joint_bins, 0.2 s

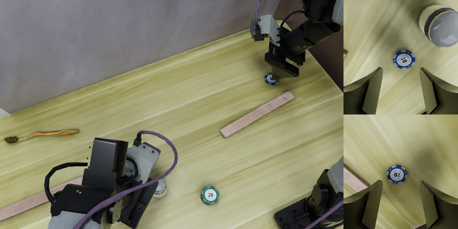R joints -23 109 77 -50 -26 -76, 359 -363 54, 28 36 -89, 81 -58 2, 60. L joints -31 74 38 -36 7 20, 189 134 41, 20 -26 -94, -80 -60 0, 60. Camera 56 80 702, 40 -18 -90, -41 -91 0

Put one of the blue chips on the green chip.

128 130 126 132 128 127 176 128 128 128 128 128 128 176
